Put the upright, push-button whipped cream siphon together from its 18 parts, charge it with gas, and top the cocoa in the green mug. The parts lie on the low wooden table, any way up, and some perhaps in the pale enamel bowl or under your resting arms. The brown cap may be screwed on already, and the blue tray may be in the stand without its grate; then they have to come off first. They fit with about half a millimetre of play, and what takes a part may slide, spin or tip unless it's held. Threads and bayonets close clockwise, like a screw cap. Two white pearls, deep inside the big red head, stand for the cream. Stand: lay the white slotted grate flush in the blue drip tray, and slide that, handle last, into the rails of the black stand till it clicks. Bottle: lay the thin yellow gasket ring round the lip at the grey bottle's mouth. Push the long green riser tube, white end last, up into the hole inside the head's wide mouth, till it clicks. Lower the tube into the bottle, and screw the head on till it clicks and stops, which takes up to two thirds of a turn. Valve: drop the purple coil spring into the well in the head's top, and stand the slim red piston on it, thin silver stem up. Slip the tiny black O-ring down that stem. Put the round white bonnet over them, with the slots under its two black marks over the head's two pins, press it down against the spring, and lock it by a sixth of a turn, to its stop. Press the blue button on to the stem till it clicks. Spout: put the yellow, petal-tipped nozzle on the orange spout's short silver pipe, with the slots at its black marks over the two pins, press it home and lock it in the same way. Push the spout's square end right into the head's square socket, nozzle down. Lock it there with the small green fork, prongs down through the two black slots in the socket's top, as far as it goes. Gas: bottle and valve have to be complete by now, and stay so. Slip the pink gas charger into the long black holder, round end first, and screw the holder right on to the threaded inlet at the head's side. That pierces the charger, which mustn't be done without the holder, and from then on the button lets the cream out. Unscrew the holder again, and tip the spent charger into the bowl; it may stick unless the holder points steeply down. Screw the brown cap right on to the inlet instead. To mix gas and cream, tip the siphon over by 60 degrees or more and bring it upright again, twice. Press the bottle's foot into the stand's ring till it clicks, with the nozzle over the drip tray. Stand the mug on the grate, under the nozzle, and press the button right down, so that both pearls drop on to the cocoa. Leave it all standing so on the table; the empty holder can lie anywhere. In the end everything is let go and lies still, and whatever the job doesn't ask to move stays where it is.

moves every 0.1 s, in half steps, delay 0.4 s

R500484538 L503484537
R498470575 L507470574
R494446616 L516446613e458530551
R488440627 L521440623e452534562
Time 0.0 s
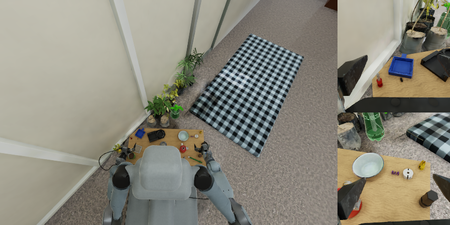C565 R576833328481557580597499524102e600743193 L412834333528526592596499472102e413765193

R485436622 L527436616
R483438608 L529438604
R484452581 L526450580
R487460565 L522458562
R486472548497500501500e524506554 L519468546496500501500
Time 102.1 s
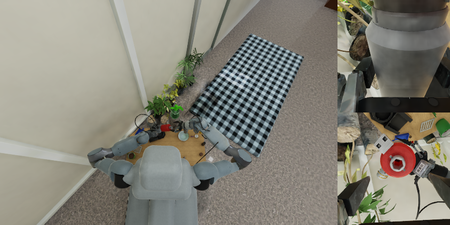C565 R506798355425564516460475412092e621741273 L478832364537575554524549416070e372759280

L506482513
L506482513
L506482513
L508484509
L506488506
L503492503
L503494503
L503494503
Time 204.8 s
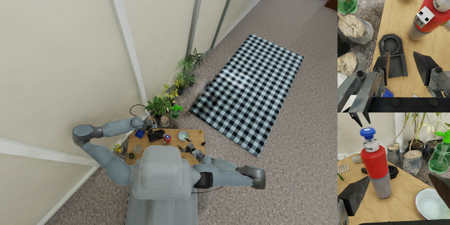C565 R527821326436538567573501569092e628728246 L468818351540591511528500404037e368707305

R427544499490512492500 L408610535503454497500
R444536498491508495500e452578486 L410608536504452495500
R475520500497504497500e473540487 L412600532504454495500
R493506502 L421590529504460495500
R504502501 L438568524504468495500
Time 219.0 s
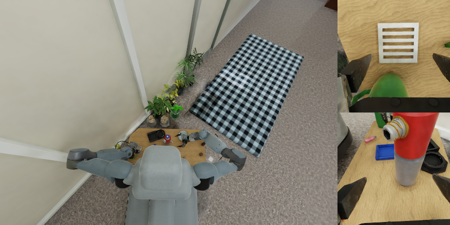C565 R517842328415552494492499600101e618748272 L420865315508597524595499470092e356726275

R503512499 L499496508
R499498504 L499496508
R498498506 L499496508
R498498506 L498498508
R498498506 L498498506
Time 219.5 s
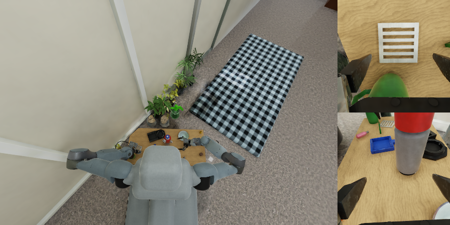C565 R520852325413550502502500600101e618750268 L420865315508597524595499469092e356726275

R498498506
R499498504
R501498504
R501498504
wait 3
L500516506
L501530509
L504534508
L501528503
L500520500
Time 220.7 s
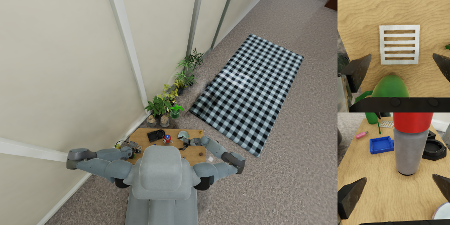C565 R520851326413550502502500600101e618750268 L420865317508597525595500470092e356727276

L501518498
L503518497
L505518497
L503518497
L503518497
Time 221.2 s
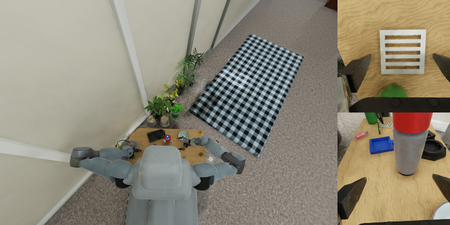C565 R520851326413550502502500600101e618750268 L420871319508596525595500469092e358731279

L502514494
L504508493498500499495
L502506492498500499495
L504504493498500499490
L502504492498500499490
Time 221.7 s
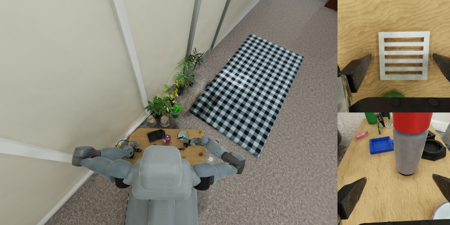C565 R520851326413550502502500600101e618750268 L420874320508596525595500469092e359733280

L502504492498500499490
L502504492500500500490
L502504492500500500490
L502504492498500499490
L503504490498500499495
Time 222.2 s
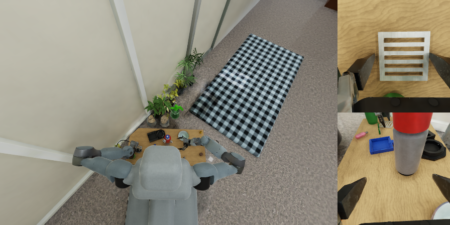C565 R520851326413550502502500600101e618750268 L420875320508596525595500469079e359733280

L503502490498500499495
L503504490498500499495
L502504492498500499505
L503504490
L503504490
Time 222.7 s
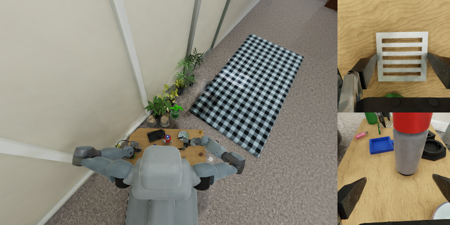C565 R520851326413550502502500600101e618749267 L420875320508596526595500470076e359732280

L503504490
L503502490
L503502490
L502504492
L502504492
L502502492
L502502492
L502502492
L502504492
R523486493501504503500 L507472492
R549474486501510504500 L511442491
R554478482499510502500 L527434500
R536484480501508503500 L541444503
R521486480501508504500 L544454500
R521492473501510504500 L535460501
R508500469501512504500 L533464502
R497508463498512506500 L531466502
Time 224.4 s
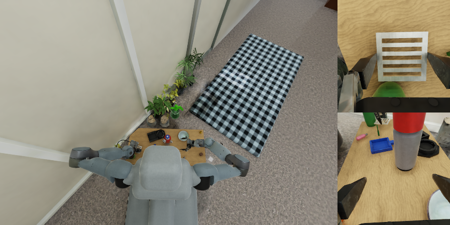C565 R528846324412547508509499600101e622745262 L424865318508597525595500470076e357729278

R483514461498508506500e497512470 L534464500
R478520463499508504500e495518471 L539460502
R470518475501508504500 L544460502500498500500
R468518477501506504500 L544462502501494498500e507518504
R448532472500508506500 L542466501501494498500e508520502
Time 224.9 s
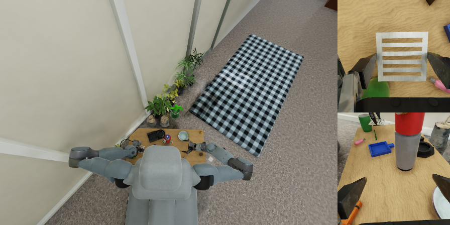C565 R530847318411543517518499598101e623742257 L431856317508597524595500470076e357728278

R428546462500512506500 L537472495501494498500
R402564453498512508500 L543474497501492498500
R390572456498512508500e439592467 L543472497500490500500
R393568467498512506500e431592467 L547472499501490498500
R408562478498512506500 L547474499501490498500
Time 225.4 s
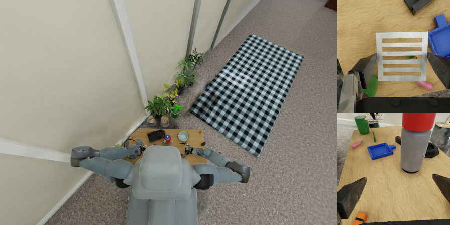C565 R519853314411539526527497596101e619751253 L440848317506597525597500475076e359731280

R432550490501508504500 L543482497501490498500
R446540491501506503500 L546486496501490498500
R476526490 L540492494500488500500
R491512489 L541494497500490500500
R502506494 L539502496501490498500
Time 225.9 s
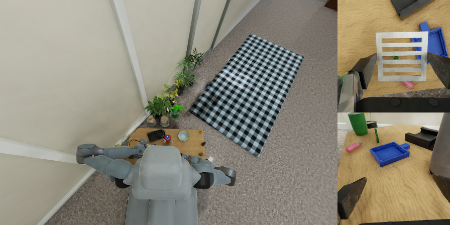C565 R494868308412533534536499593101e606769248 L449843316504597525599500485076e363738286

R500502494e496502486 L536510499501488498500
R499502496e497502484 L532520498500488500500
L532526498500488500500
L528540497500486500500
L528552499500486500500
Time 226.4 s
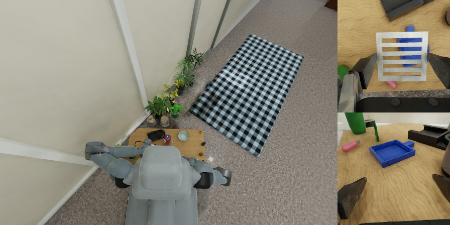C565 R490871307412533535537499593101e601773247 L459842315502597526600499495076e371747291

L523574499499486502500
L519590500501484503500
L511584497501486503500
L504570495499492502500
L500536500
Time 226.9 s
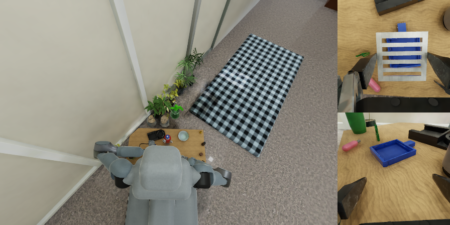C565 R490871307412533535537499593101e600774246 L467853315499597526600499507076e379758294

Re497502489 L497512501
Re497502489
hold
hold
hold
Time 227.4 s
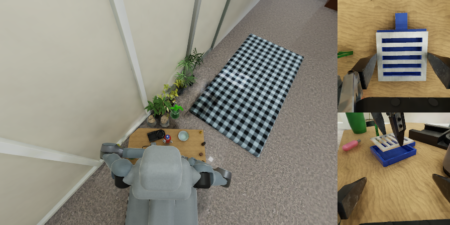C565 R490871306412533535537499593101e600774245 L468867314497597526599500514076e386765293

hold
L500506500
L500512500
L501516498
L501518498500498500500
L501518498
L501512496
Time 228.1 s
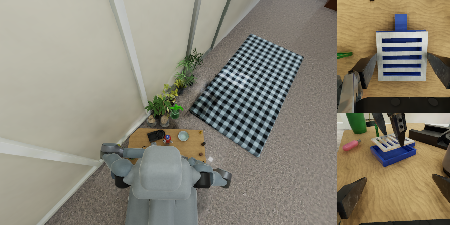C565 R491871306412533535537499593101e600774244 L468867314497596526599500514076e386765293

L499504497
L501502498
hold
hold
hold
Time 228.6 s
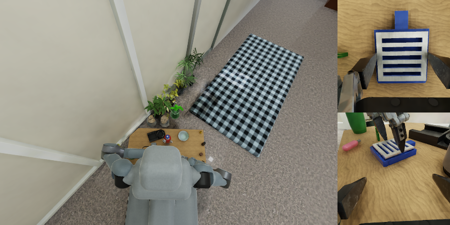C565 R490871306412533535537499593101e600774244 L468870314496596526599500515076e387766293

hold
hold
L501500496
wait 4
L500500500500500500514
L500500500500500500510
L500500500500500500507
hold
hold
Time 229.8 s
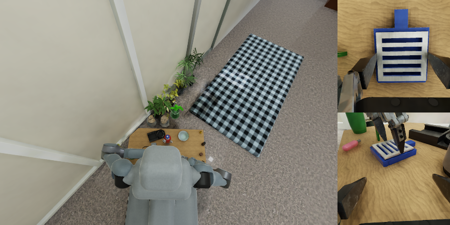C565 R490871306412533535537499593101e600774244 L469871314496596526599500515078e387766293

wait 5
R537478504499498497500 L501468492
R573458507497494495500 L502438482
R608442518499492491500 L482430492497526503495
R611430526499492489500 L458440505491550508495
R606430530501492490500 L438454515489560513490
R595434531501492492500e549424499 L443460519487566513490
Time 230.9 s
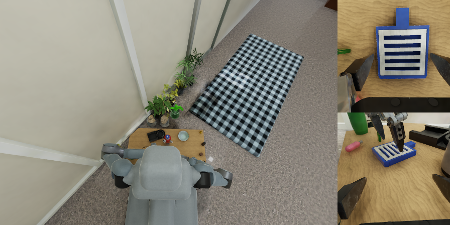C565 R497867306412535533535500594101e605768245 L468865312496597526599501515085e385763293

R572450530500492494500e532446498 L448466519488566511490
R560460530500494494500 L448470523491566510490
R544470525500494494500 L455474521489568509490
R540474526500496494500 L456478524489566509490
R532478525500496494500 L463482528489566507490
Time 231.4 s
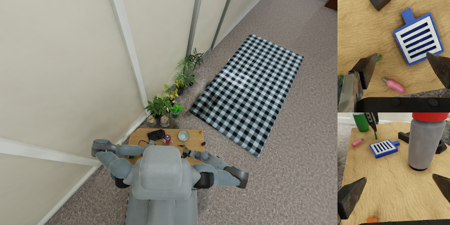C565 R522853312413543525528499596101e620750246 L456854313499599516592508461072e375747298

R529482526500494494500 L461486529491568508490e555342621
R521484532500494494500 L461488536493570508490
R518488535498494493500 L462492534491568508490
R503496535499492491500 L474498527491566503490e569412560
R493504535501492492500 L484502529491566501490e585416562
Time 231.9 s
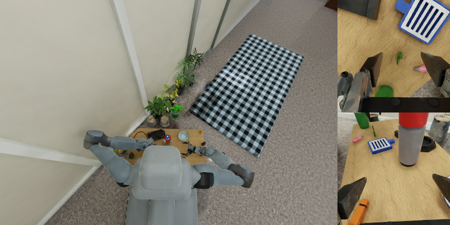C565 R531847316414548520522499598101e623744248 L450850316502600505550504414056e375724310

R474510529500492494500 L488504530493568502490
R469518524498494493500 L494508530494568500493
R460522519499494496500 L504512527490568497500
R456526513499494496500e473546512 L508514526491568495500e584476534
R472518508e482530505 L516518528494566494500
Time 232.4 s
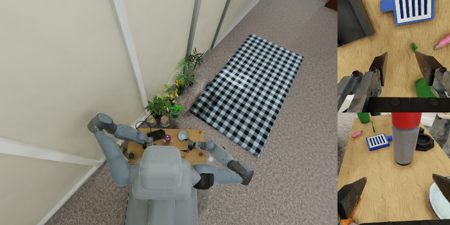C565 R530847323417554513515499599101e622746252 L447850322502600496489496401040e394701328

R491502508 L521522526492566493500
R507502504 L532526523492566491500
R505500504 L537530521493566489500e537536514
R505500504 L546534515492564487500e524548510
R503500503 L556536516492560485500
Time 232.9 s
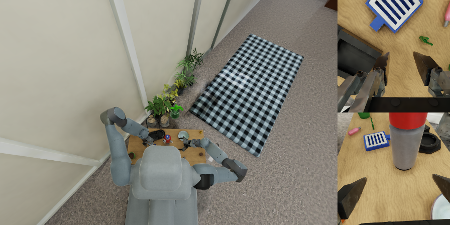C565 R522851326418556509511500599101e618753255 L453854326503599485432491427037e413697336

R503500503 L550530514494550485500
R503500503 L542524514497540489500e506544502
R505500504 L520514511499520496500e486532498
R505500504 L513504504
R503500503 L503500505
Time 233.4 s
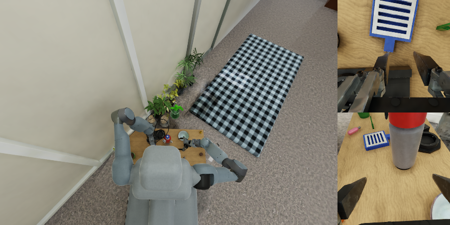C565 R522852326418556509511500599101e618753255 L464861328504597476403498476037e423705340

L499500504
R503500503
R503500503
hold
hold
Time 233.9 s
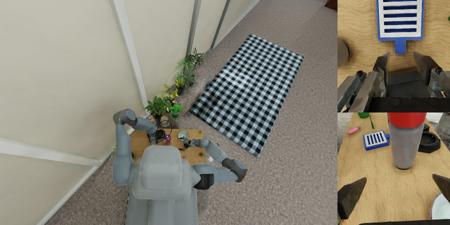C565 R523852326418556510511500599101e618753255 L466863329504597475401500485037e424710340

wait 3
L501516496
L502528492
L503530490e481540494
L502524494e473540491
L506520496
L505518497
L503512499
L503510499e481522494
L503512499e478526491
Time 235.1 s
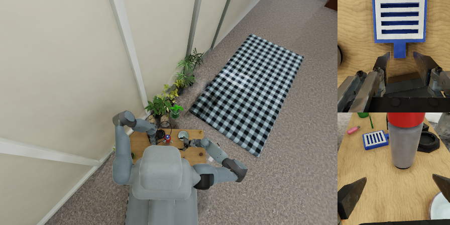C565 R523852326418556510511500599101e618753255 L467869327504597475401500485037e421717339

L504516495
L505514497
L502508501500500500463
L504502501500500500463e494506498
L504500501501500498474e492504498
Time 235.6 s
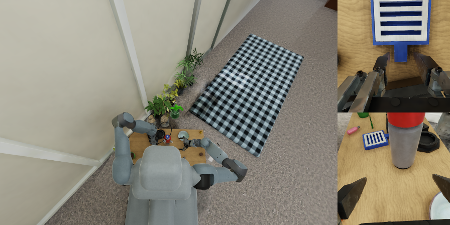C565 R523852326418556510512500599101e618753255 L467872327504597475401500485037e418721338

L502500501501500498481
L500500500500500500481
L500500500500500500481
hold
hold
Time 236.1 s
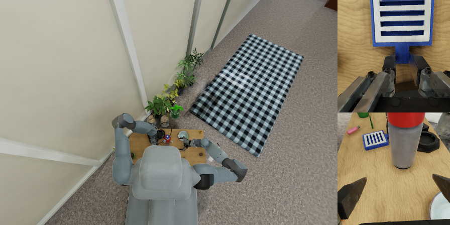C565 R523852326418556510512500599101e619752255 L467873327504597475401500484020e416721337

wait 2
R507472498494504500500 L496464501500494500490
R512444496487508500500 L491430501500486500490
R509440497489508501500 L482418509502470501490
R500452494491506501500 L476424509501458498490e409452470
R500458494491506501500 L472442503501460498490e413470465
R499456497492506499500 L478458503501466498490
R497454501490506499500 L480464502499470497490
R493450502489508501500 L472466508500468500490
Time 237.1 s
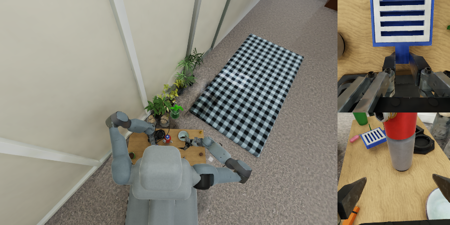C565 R525842326419557510518508598101e622746254 L462860328509597476407500464020e407714335

R492450506491506501500 L467470510500464500490
R491454508491506501500 L466474508500462500490
R489458509491506501500 L465482510500466500490
R489460509494506500500 L470486507501470498490e447502457
R486462510494506500500 L468490508501468498490e446506453
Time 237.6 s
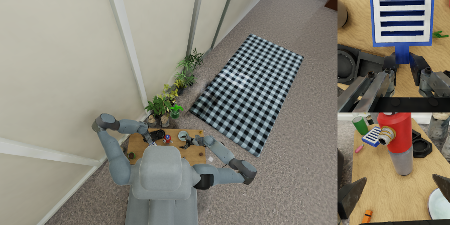C565 R525831327419558510524517595101e625739253 L455851329516597480422500437020e390708326

R486462512494506500500 L465494505500464500490
R482462515494504500500 L464500507500462500490
R482462517494504500500e497510501 L464504507501464498490
R477462518493506502500e495516503 L466508508501468498490
R474462517493506502500 L468510506500470500490
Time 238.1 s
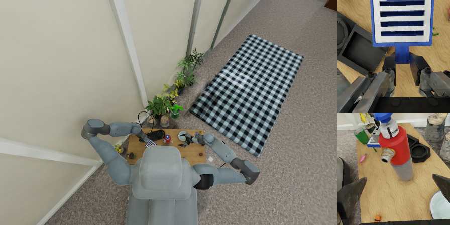C565 R523821329420559511530525592101e626736253 L445849332521597486446500416020e377707316

R473468518494502500500 L467516510500466500490
R472466522494502500500 L461522510500462500490
R470468522494502498500 L459530510500460500490e473530460
R470472520 L461534510500460500490e476532463
R470474522498498499500 L456556511500450500490
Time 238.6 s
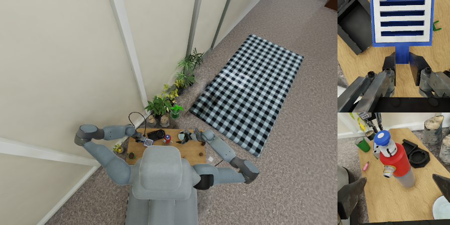C565 R519813333421560510534531589101e625738254 L437851334525597493474500404020e369710306

R472478522496498499500e492510537 L449576513500440500490
R470480522496498499500e493504542 L452576505497448501490
R471486518497498497500 L463564503497460501490
R468488521496498499500 L484534505500480500490
R465488522496498499500 L497512501e498514493
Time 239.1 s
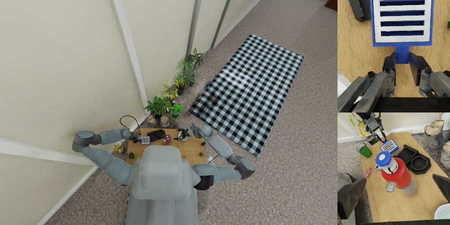C565 R512806339421561508535534587101e623743261 L426862337526596505517500401020e364717299

R465492522e486502550 L503500505e496506492
R465494522499496497500e493482559
R466500520499494496500
R463500522499494496500
R464504520499494496500e485482558
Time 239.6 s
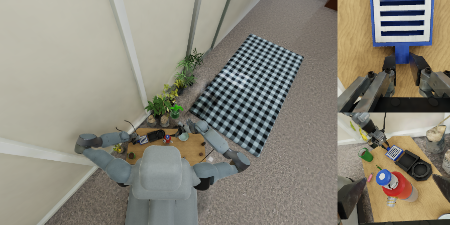C565 R504802344422562505535537586101e619746271 L422871337525596508534499406020e364723297

R468506521501494496500
R468510519501494496500
R467512517501494496500e480490548
R467514517503494497500
R470516515503494497500
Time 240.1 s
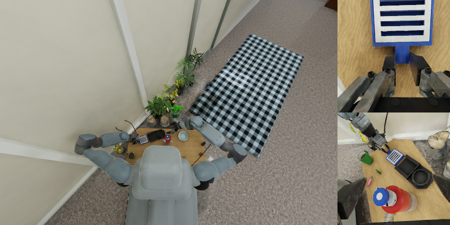C565 R495801350423564501532536588101e616743284 L422871338525596508534499406020e364723297

R470520515503492497500
R468522515503492497500e476480549
R468526515503492497500e477474551
R471532512504490493500
R471536512506490496500
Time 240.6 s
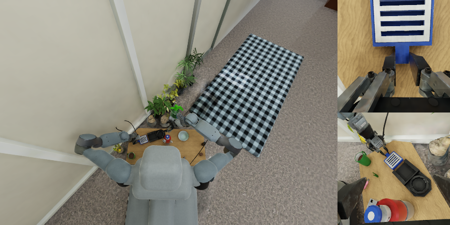C565 R487804354425566499527533590101e610742295 L422871338525596508534499406020e364723297

R470534509508490496500
R474540508506492496500e473486537
R471538505505490497500e472482539
R479542506506490494500
R482540503506492496500
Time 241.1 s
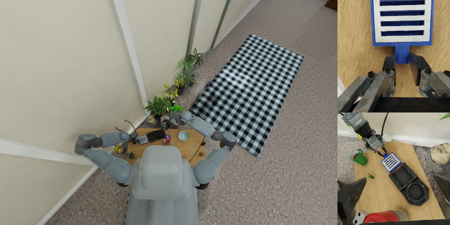C565 R480811358427568497521528594101e603740305 L422871338525596508534499406020e364723297

R479542499508492496500
R479548499508490496500e471500524
R478554495506490496500e467500525
R484556499508490494500
R486556498508490496500
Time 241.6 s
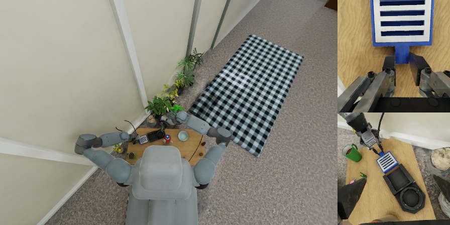C565 R473818360428569496515521597101e596740312 L422871338525596508534499406020e364723297

R485554493506490496500
R483582488510486495500
R475608481515482494500
R482624471513484492500
R488618471513484492500
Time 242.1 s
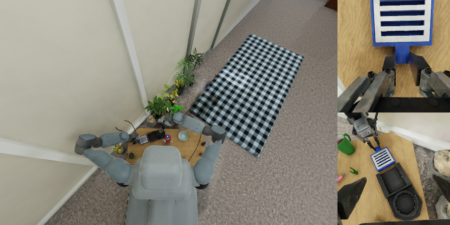C565 R468830360430572494506514599101e588743316 L422871338525596508534499406020e364723297

R495594477510488495500
R498576480508492496500e473540487
R501544490503496497500e487528487
R496516492
R496498501
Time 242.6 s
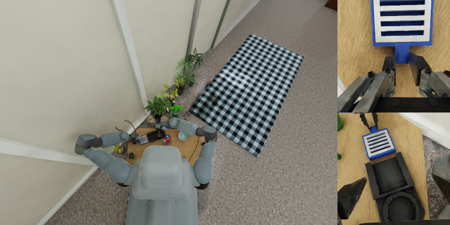C565 R463855356434575494492502600101e579750318 L422871338525596508534499406020e364723297

hold
hold
hold
hold
hold
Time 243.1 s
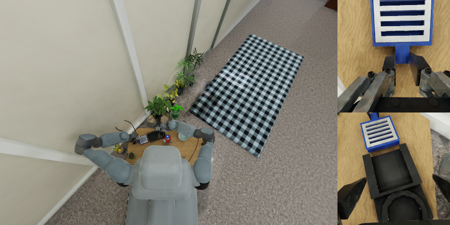C565 R464860355435576494491500600101e576754317 L422871338525596508534499406020e364723297

L506500502
L511502504499502502490
L515502505
L513500504
L504500501
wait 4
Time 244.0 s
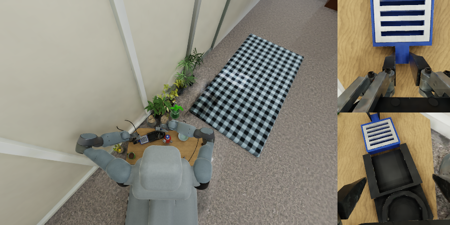C565 R463860355435576494491500600101e576754317 L423871338524597508533499406020e365724298

hold
L508500501
L514500502
L516500503
L513498504
L511498506
L509498505
L508500502
L508500501
L508500501
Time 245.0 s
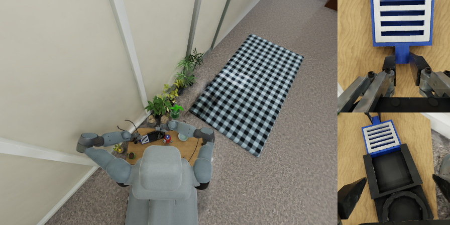C565 R463860355435576494491500600101e576754317 L425871339524597508533499406020e366724299

L510498503
L508498502
L506498502
hold
hold
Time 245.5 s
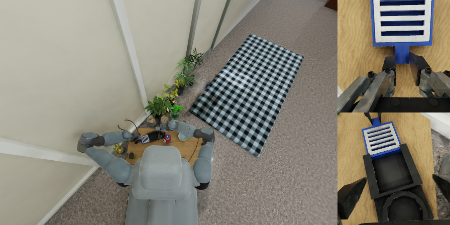C565 R463860355435576494491500600101e576753317 L427871339524597508533499406020e366725300

R515492513511494485494
R529484526521488469494
R524478525519486473495
R514486515513488479500
R519502506509488478500
R519506506507486477500
R524512504504484480500
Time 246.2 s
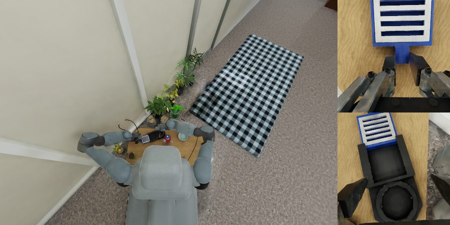C565 R467858359448585499484492598095e575749320 L427871339524597508533499406020e367725300

R529518501501486484500
R539520502496486488500
R542518499492486491500
R554518507489486494500
R555514505489486496500
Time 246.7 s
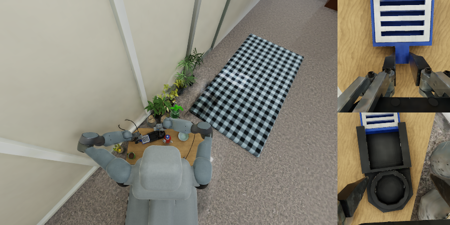C565 R472860360463593498471491595095e570743326 L427871339524597508533499406020e367725300

R541510511495494496500e506506496
R518504508e506510494
hold
hold
R504500501
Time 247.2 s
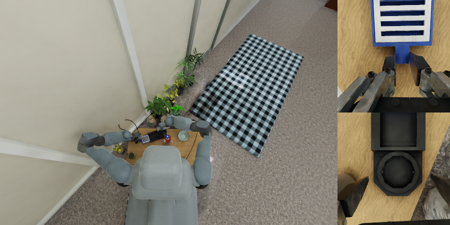C565 R482863359468594487460499591095e568741327 L427871339524597508533499406020e367725300

R504500501
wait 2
R496516499
R492530498
R488532492
R492528493
R495518496
